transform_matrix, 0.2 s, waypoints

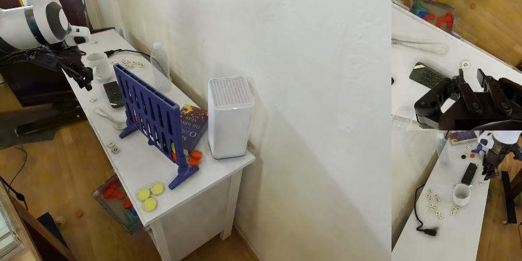R 427 232 71, 10 4 -99, -28 96 1, 34. Camera 184 -597 556, 50 52 -69, 70 -71 -3
matrix: -0.955 -0.280 0.096 0.427 -0.278 0.960 0.041 0.232 -0.104 0.012 -0.995 0.071; gripper: 0.034

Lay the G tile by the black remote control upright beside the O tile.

matrix: -0.947 -0.306 0.099 0.429 -0.303 0.952 0.037 0.229 -0.105 0.005 -0.994 0.065
